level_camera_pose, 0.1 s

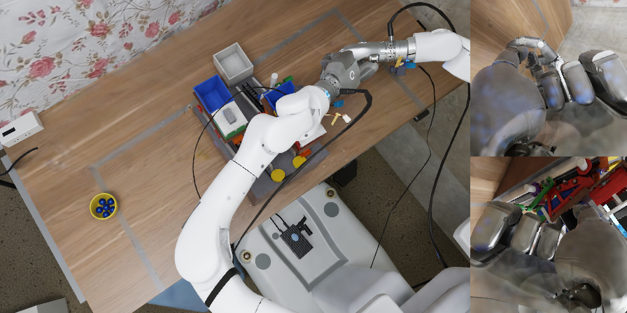R 258 946 429, -50 60 -63, 68 -19 -71, 20, tips -59 -147 235, -57 -176 236, -29 -143 139, -8 -143 134, 11 -149 126. L 243 907 437, -24 80 55, 71 -24 66, 1, tips -56 161 215, -58 172 217, -33 153 124, -12 156 120, 8 161 112. Camera 1205, 0 97 24, 100 0 0
R564736357450560437568481429020t500500500i500500500m500500500r500500500l500500500 L561727359476580555571476566001t500500500i500500500m500500500r500500500l500500500

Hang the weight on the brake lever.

R564736357451560437568481429000 L561727359476580555571476566013t500499500
